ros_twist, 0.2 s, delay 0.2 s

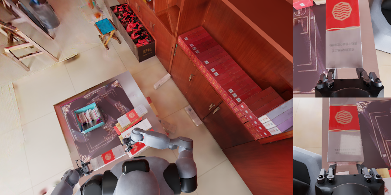R 242 161 127, -17 48 -86, 94 34 0, 53. L 131 434 135, 23 -14 -96, -92 -36 -17, 53. Camera 45 -45 1581, 41 -3 -91, -11 -99 -2

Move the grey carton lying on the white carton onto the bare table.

right_twist: {linear: {x: -0.065, y: 0.068, z: -0.147}, angular: {x: 0.02, y: 0.04, z: 0.02}}
right_gripper: {position: 0.052}
left_twist: {linear: {x: -0.066, y: 0.069, z: -0.146}, angular: {x: 0.12, y: 0.07, z: 0.04}}
left_gripper: {position: 0.052}
